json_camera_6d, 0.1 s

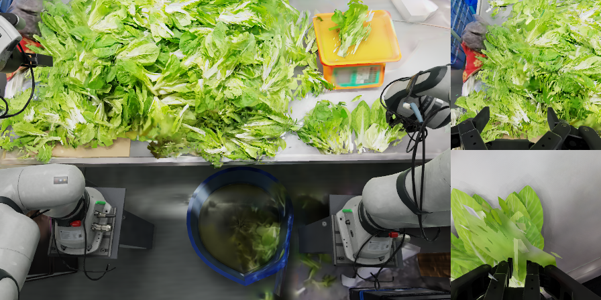R 619 -77 1250, -3 38 92, 86 47 -17, 22. L -522 -240 933, 3 -16 99, 100 5 -2, 89. Camera 1193, 0 -31 -95
{"right": {"position": [0.619, -0.077, 1.250], "rotation": [0.502, -0.792, 0.349, 0.864, 0.475, -0.166], "gripper": 0.022}, "left": {"position": [-0.522, -0.240, 0.933], "rotation": [0.046, -0.986, -0.157, 0.998, 0.050, -0.023], "gripper": 0.089}}

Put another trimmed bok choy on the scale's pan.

{"right": {"position": [0.614, -0.114, 1.194], "rotation": [0.500, -0.792, 0.349, 0.865, 0.478, -0.154], "gripper": 0.021}, "left": {"position": [-0.522, -0.240, 0.933], "rotation": [0.046, -0.986, -0.157, 0.998, 0.050, -0.023], "gripper": 0.089}}
